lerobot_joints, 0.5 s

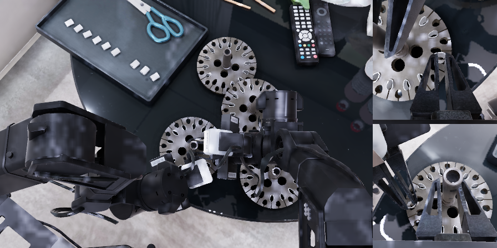R joints 34 155 -113 23 55 -85, 326 87 88, -36 80 -48, 83 51 22, 17. L joints -52 139 -28 -70 23 -2, 286 63 49, 66 -26 -71, -55 -81 -22, 8. Camera 142 -25 777, 29 21 -93, 58 -82 0
{"right_j1.pos": 34.2, "right_j2.pos": 155.0, "right_j3.pos": -112.7, "right_j4.pos": 22.6, "right_j5.pos": 55.2, "right_j6.pos": -84.5, "right_grip.pos": 17, "left_j1.pos": -51.8, "left_j2.pos": 139.2, "left_j3.pos": -28.2, "left_j4.pos": -69.6, "left_j5.pos": 23.0, "left_j6.pos": -2.1, "left_grip.pos": 8}

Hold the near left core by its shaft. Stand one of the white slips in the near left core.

{"right_j1.pos": 34.2, "right_j2.pos": 155.0, "right_j3.pos": -112.7, "right_j4.pos": 22.6, "right_j5.pos": 55.2, "right_j6.pos": -84.5, "right_grip.pos": 8, "left_j1.pos": -50.0, "left_j2.pos": 141.0, "left_j3.pos": -30.3, "left_j4.pos": -69.8, "left_j5.pos": 21.7, "left_j6.pos": -1.0, "left_grip.pos": 2}
